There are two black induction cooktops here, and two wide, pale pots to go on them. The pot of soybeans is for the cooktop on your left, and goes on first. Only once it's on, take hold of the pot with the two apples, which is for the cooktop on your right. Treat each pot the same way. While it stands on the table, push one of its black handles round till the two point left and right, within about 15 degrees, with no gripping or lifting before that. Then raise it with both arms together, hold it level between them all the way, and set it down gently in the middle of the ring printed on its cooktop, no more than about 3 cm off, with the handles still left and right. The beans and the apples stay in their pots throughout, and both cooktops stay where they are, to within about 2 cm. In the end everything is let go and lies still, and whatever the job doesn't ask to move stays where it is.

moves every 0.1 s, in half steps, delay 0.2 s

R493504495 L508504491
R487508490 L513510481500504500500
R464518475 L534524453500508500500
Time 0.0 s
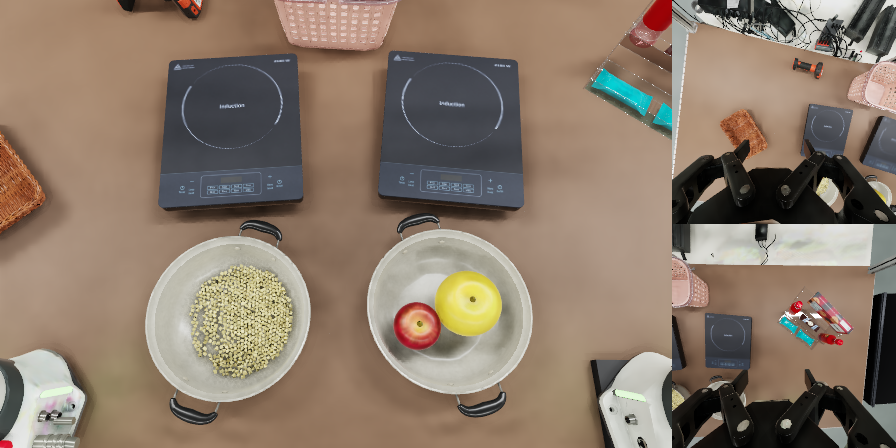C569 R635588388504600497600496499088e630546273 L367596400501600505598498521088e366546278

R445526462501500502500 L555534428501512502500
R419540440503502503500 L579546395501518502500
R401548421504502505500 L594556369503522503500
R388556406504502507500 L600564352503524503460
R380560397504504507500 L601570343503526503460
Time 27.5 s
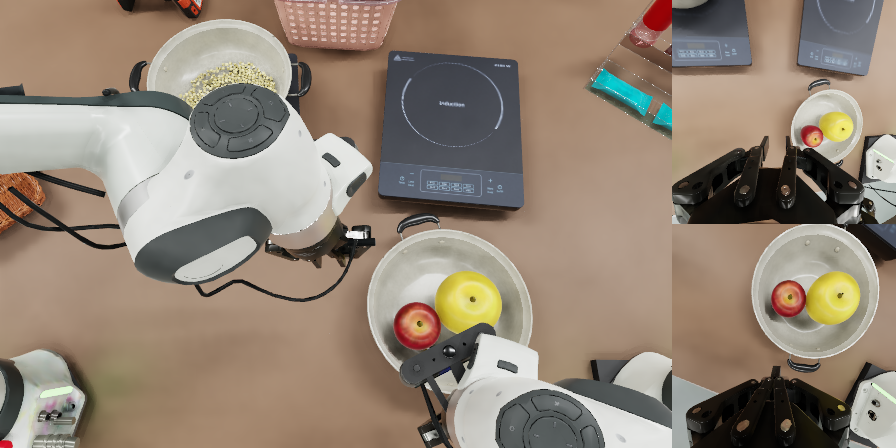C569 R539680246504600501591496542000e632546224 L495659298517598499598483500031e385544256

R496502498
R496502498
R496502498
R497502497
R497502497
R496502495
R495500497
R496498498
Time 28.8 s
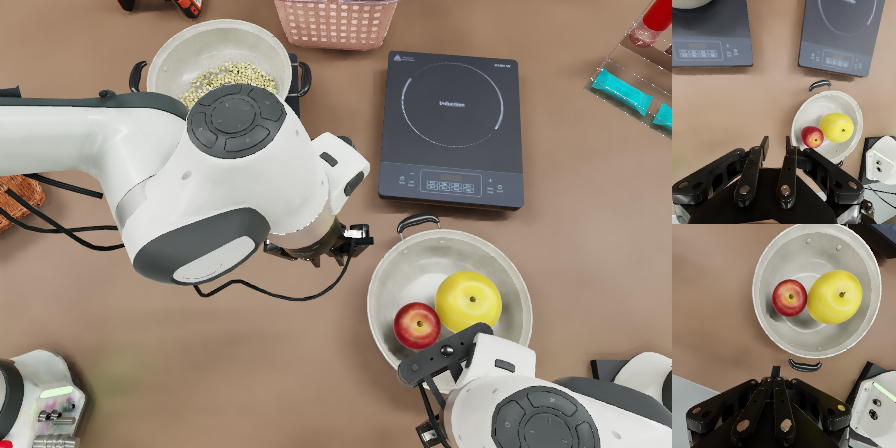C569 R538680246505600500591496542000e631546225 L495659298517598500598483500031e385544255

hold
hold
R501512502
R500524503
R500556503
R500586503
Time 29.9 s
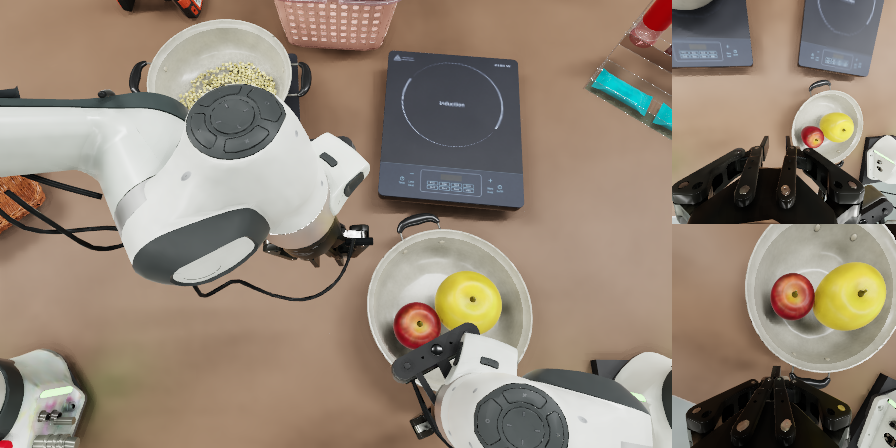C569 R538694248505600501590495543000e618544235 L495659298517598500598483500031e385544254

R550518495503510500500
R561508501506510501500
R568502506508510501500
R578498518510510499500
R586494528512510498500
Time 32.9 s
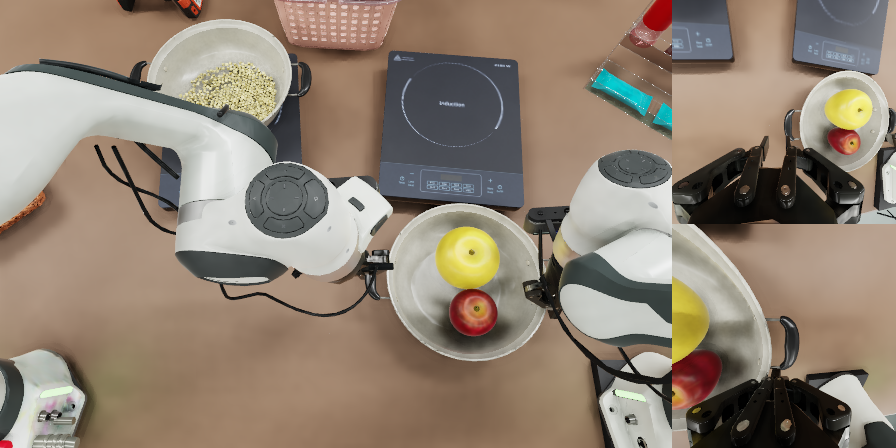C569 R589698285512595470599488501000e623543237 L504680298519598508598481498031e393552280

R518422519508498509500 L526522499
R523442546508500519531 L526518499
R527462564506502526531 L524516501
R529480569503502529528 L523512499
R529494569500502528519 L523510499
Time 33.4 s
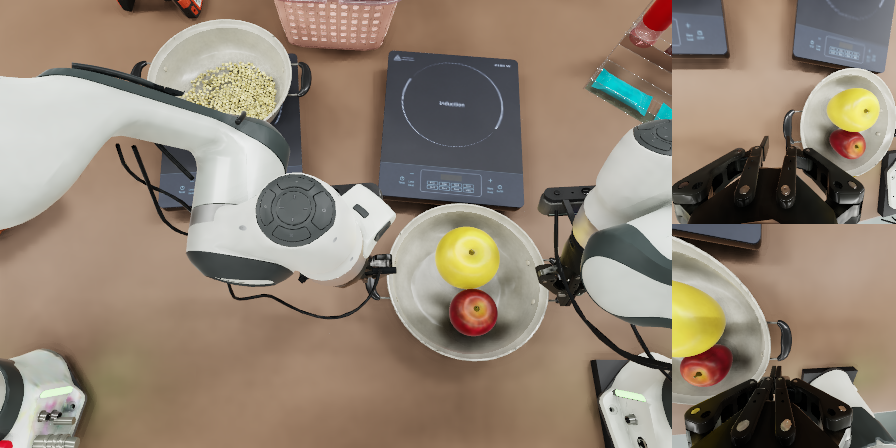C569 R590686291504596472600496501012e628545228 L505684298519598508598481499031e396554283

R520500556501502523510 L520508499
R509504542500502516500 L520506499
R501506523499502508500 L518502500
R495504512 L518500500
R494504505 L518500500
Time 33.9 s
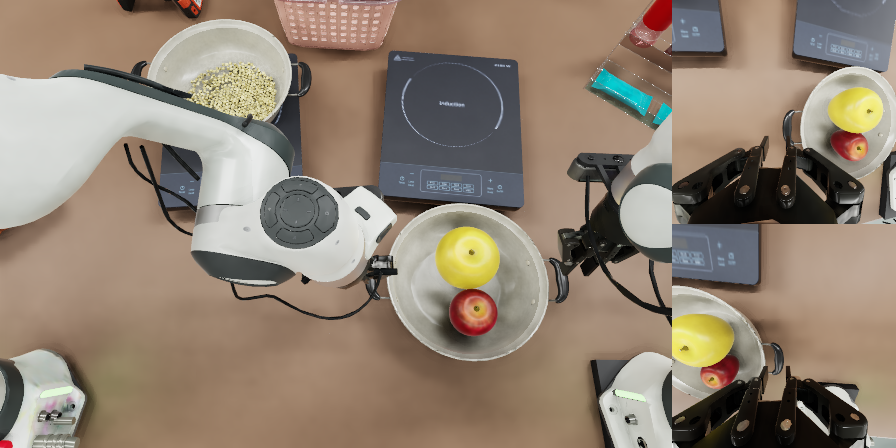C569 R595685301491596472600509500031e629544231 L505686298519598507598481499031e397555284

R495504504 L518500500
R496504501 L514500498
R496504501 L512502498
R497502500 L506500501
R497502500
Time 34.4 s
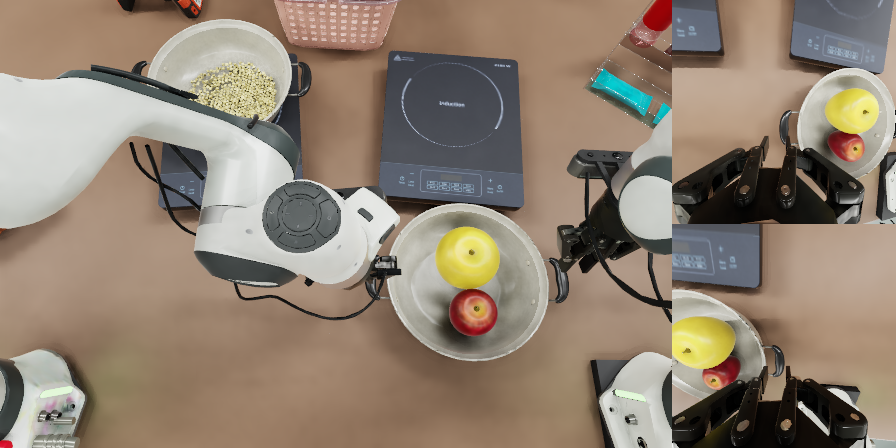C569 R594685301490596472599510500031e629544233 L507685298520598509598480500031e398555285

hold
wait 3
R503512497494500499500 L505508506502502499500
R506522498487502500500 L512518514503504500500
R505542491487502500500 L518540516
R503558487487502500500 L524560514
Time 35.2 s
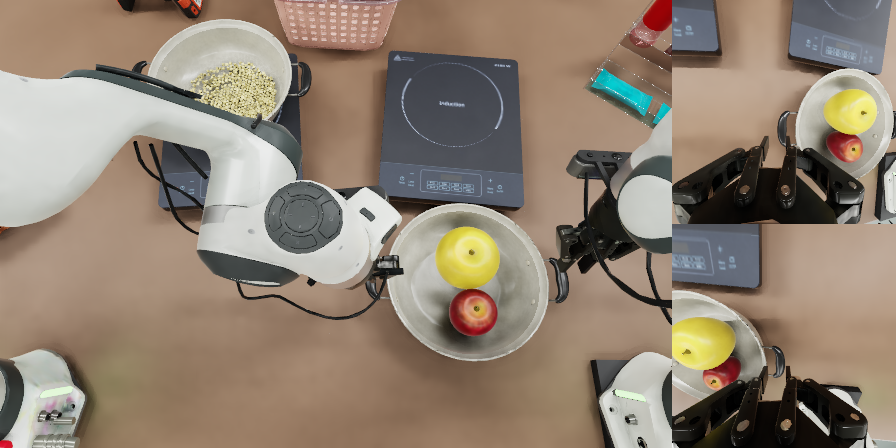C569 R594686301490595471599510499031e628543236 L508686299521597510598479499031e399557286

R500564484490502501500 L525568508
R499564483493500501500 L525570505
R497552484 L523558502
R494542484 L520546502
R494526487 L513528503
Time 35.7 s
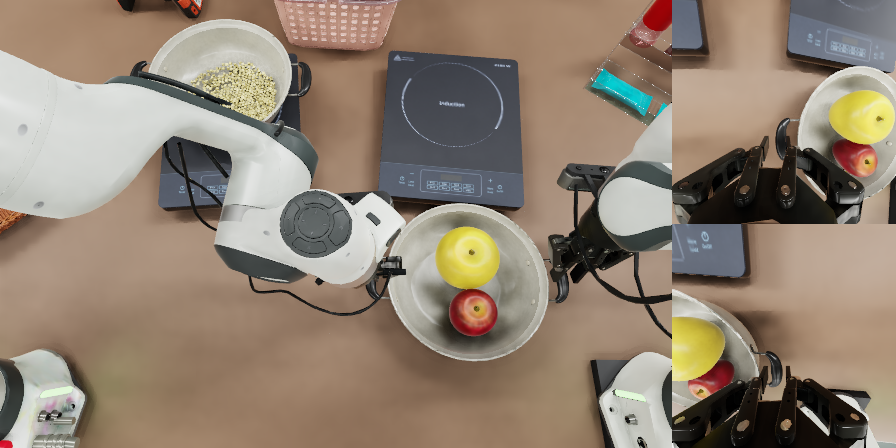C569 R594696299489593466599511497031e626542247 L511696301521597510598480498031e404561290

R494514489 L510514502
R496506493 L507504502
R496502495 L505498503
R497500497 L504496502
L503498500
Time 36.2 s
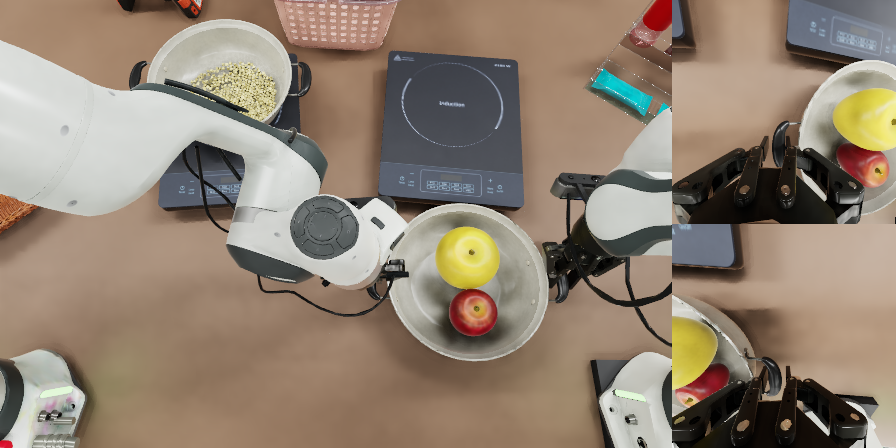C569 R594699298489593465599511498031e624542253 L512700302520598509598480498031e407565292

hold
hold
hold
hold
hold
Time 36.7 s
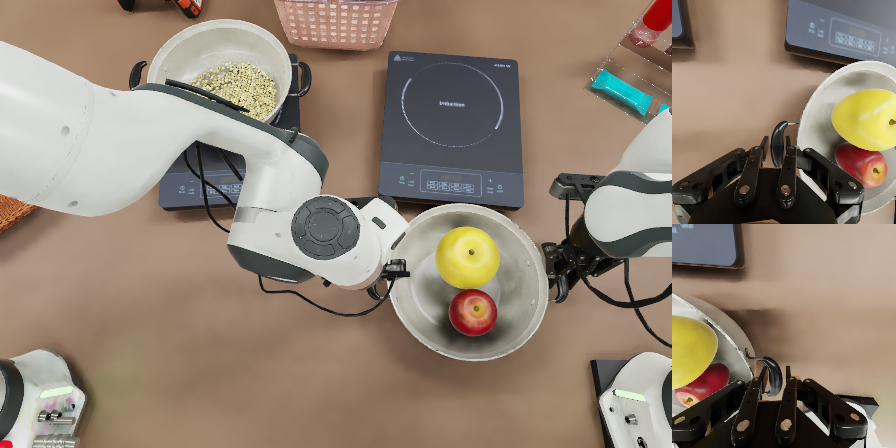C569 R594699297489593466599511498031e624542253 L512700302520597509598480498031e408565292

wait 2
R502498499502502499469 L500498500502500499469
R502498499502502499469 L500500500502500499469
R502498499502502499472 L500500500502500499471
R503498500502502499478 L497500500500500500478
R503490500502502499478 L497492500500500500478
R503482500500502500478 L497484500500500500478
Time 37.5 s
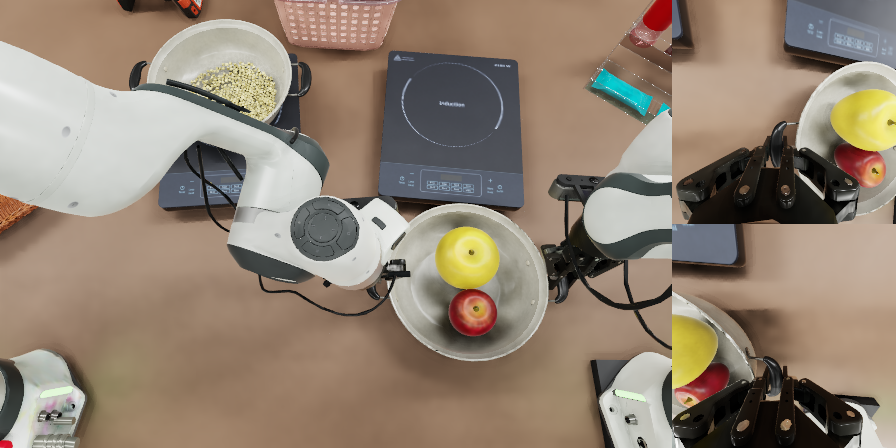C569 R593699297489593466599511498022e624542251 L513700302521597510598479498022e407565291

R503466500 L497468500
R503450500 L497452500
R501446502 L496448501
R501446504 L494446502
R501456507 L495454504
R502466509 L495462504
R504474507 L497470503
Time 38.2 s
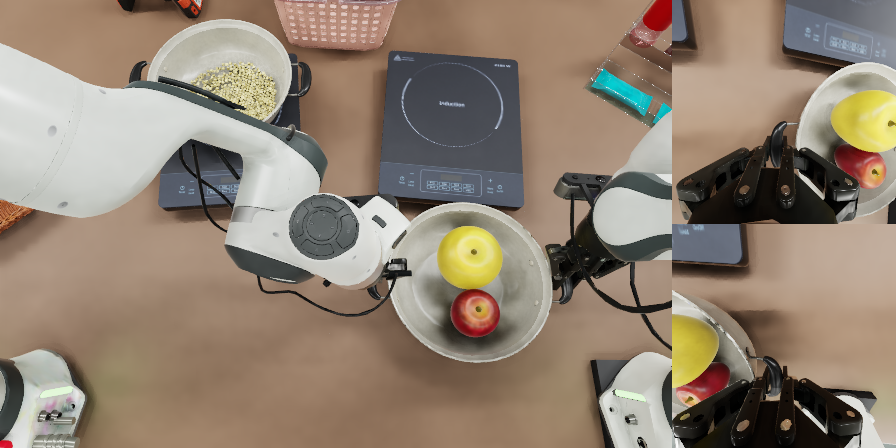C569 R593695296488594467599511497022e626542246 L513696301521597510598479498022e406563291

R502478506 L497474503
R502480506 L497474503
R502480506 L497474503
R502482509 L497476503
R502486509 L495482504
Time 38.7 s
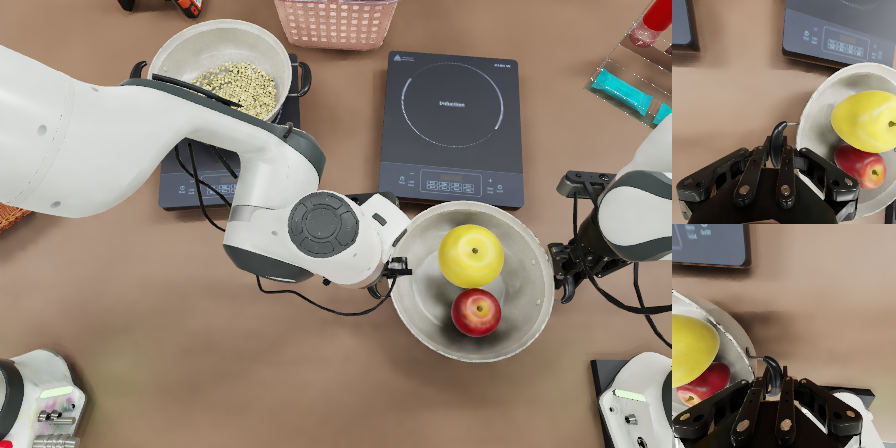C569 R594694296488593466599511497022e626542243 L513695301521597509598479499022e405562290

R502494506 L496488501
L496496498
R503504500 L497500497
R504506499 L497502497
R503506500 L497502497
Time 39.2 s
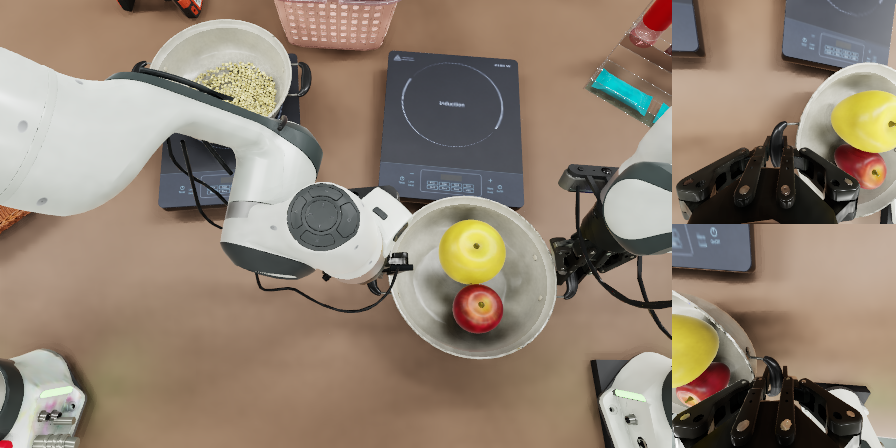C569 R593691297489593466599511498022e627543241 L513692302521597510598479499022e404561289

R503506500 L497502497
R503506500 L497502497
R504506502 L497502497
R504506502 L499502498
R504506502
R503504503
R503504503
R503502503
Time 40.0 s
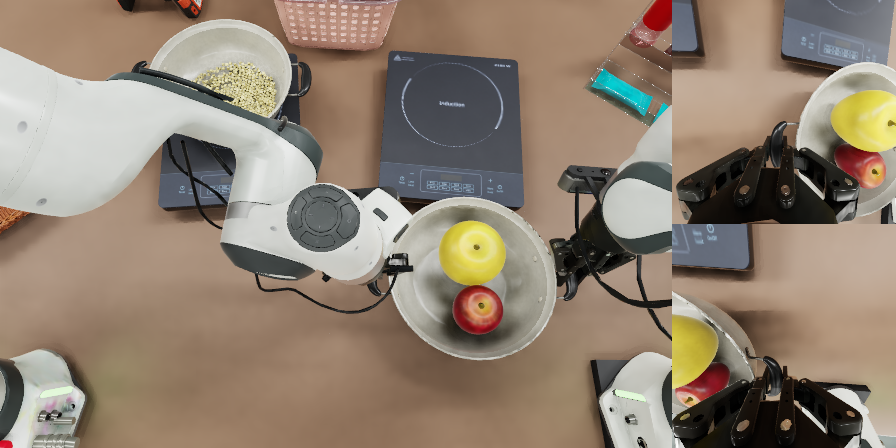C569 R593692297489593465599511497022e627542242 L513692302521597510598479498022e404561289

R503502503
R503502503
R503502503
R503492503 L497492500
R504482502 L497484500
R503456510 L498460507
R503434516 L497436515
R501420536 L496426539
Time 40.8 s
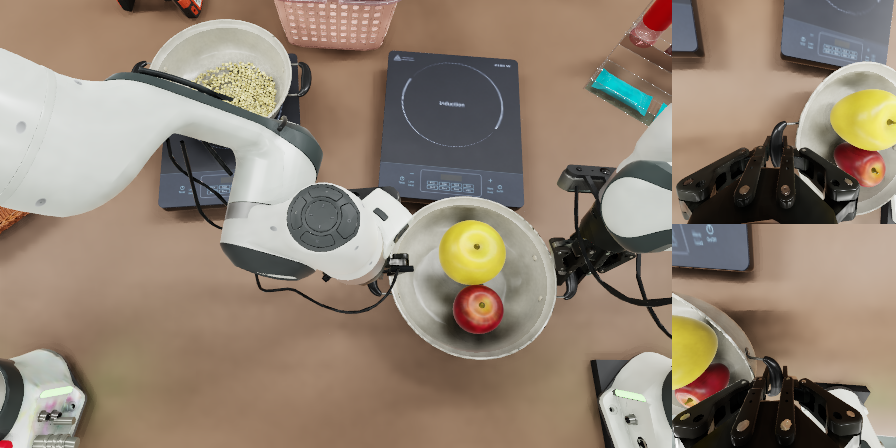C569 R594691298489593465599511498022e627542241 L513691302521597509598479498022e403560289

R501418554 L496426561
R502430584 L497440593
R503444607 L499454618
R506458625 L499470636
R505470637 L499482646
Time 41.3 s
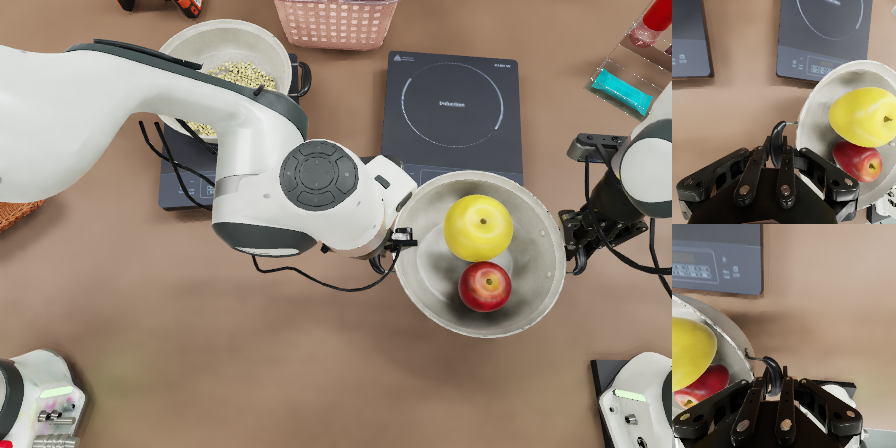C569 R594680309489594468599511498022e627543241 L514679312523597511597477497022e399557288

R505482644492500499490 L499496652497496505490
R508492647492498499490 L501506655494496505490
R509498649492498499490 L501514655494496505490
R509502649492498499490 L503518656492496506490
R509502651492498499490 L502520659494496505490
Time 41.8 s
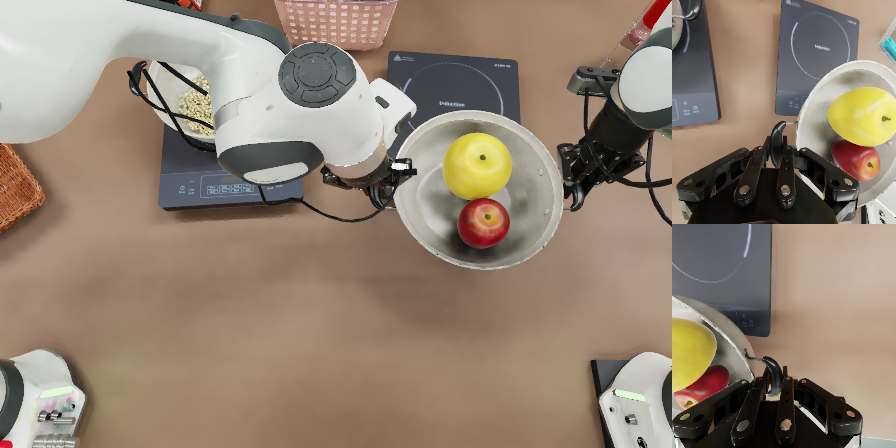C569 R595675335489595470599511498022e626543258 L514673338523596513597477496022e397561295

R507502653492498499490 L501522661494496505490
R509502654492496499490 L501522663494496505490
R507500655492496499490 L499522665494496505490
R506500654492496499490 L498522663494496505490
R505500650493496498490 L497524662494496505490
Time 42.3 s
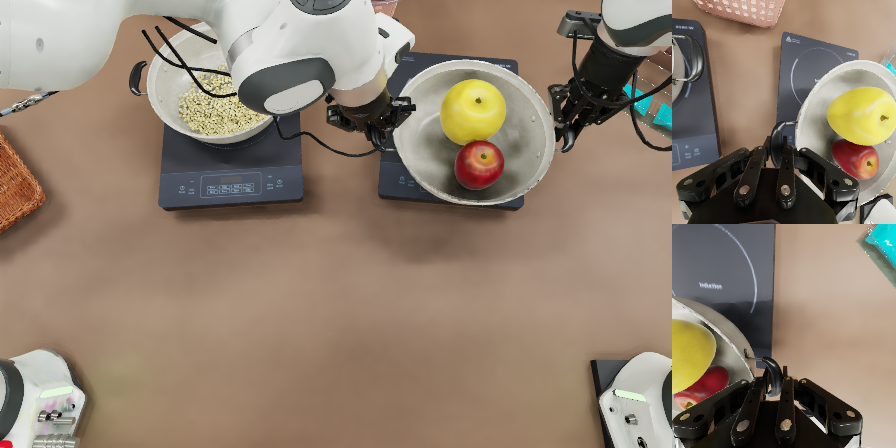C569 R596675362489594469599511498022e625550281 L515673364523596512597477497022e400571305

R505500634493496498490 L497526646494496508490
R503500620493496498490 L495528632494494508490
R504508593493498498490 L493538607495494507490
R500516572495498497490 L492548587495496507490
R497532547 L488566564495496507490
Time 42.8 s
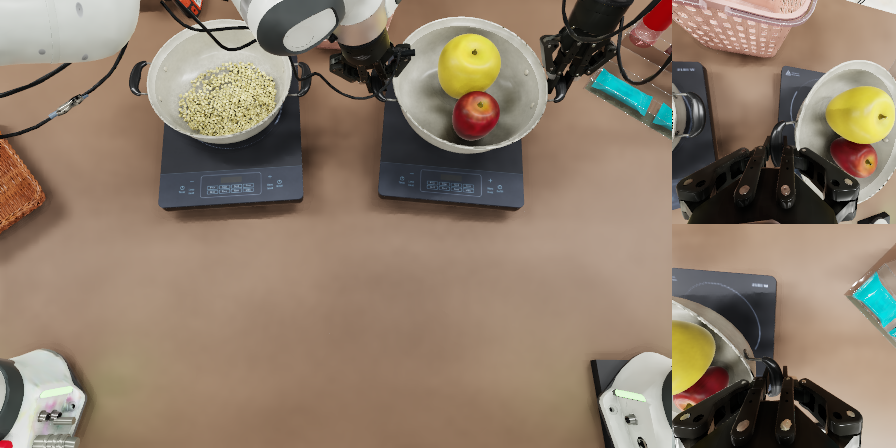C569 R597676386489594468599511499022e625560299 L517672386523596512597477497022e404583312

R495544528 L484578547495496507490
R493542514 L483578533495496507490
R491536508 L482572528495496507490
R491524508 L479560528498496507490
R489514509 L480552529499496506490
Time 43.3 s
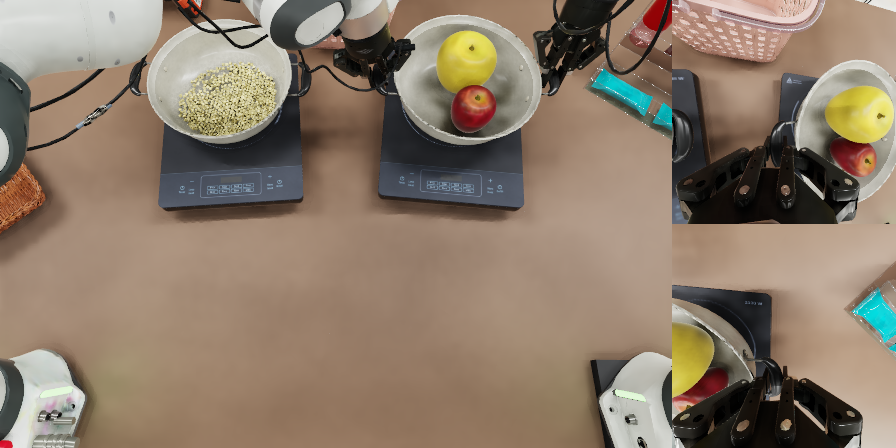C569 R598685391489593466599511498022e625567307 L518680391523597510597477498022e407591315

R489508509 L477548529499496506490
R488506507 L477546529499496506490
R488502507 L477542529499496506490
R488498507 L477538529499496506490
R488496507 L479536528499496506490
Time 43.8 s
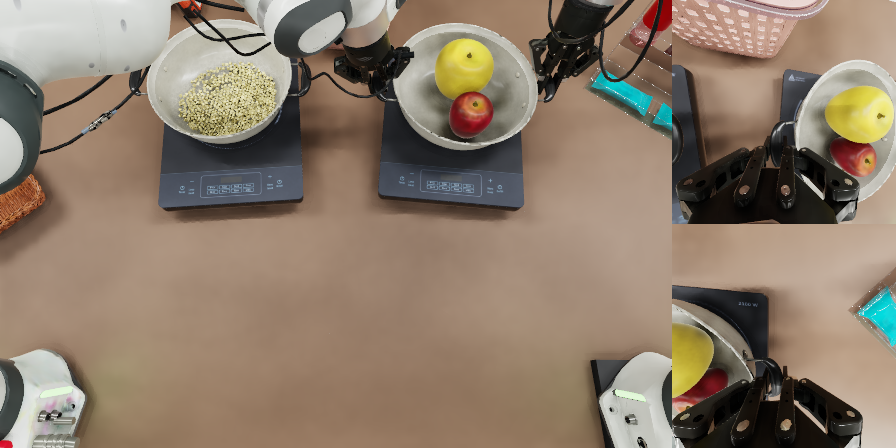C569 R598688391490593465599510498022e625569308 L518683391523597510597477498022e408593316

R488498507 L479536528499496506490
R488498507 L478536526499496506490
R487498506 L478536526499496506490
R488498505 L478536524499496506490
R487498500 L477534519499496506490
R489500499 L479530512499496506490
R489502496498494501490 L481526508499498506490
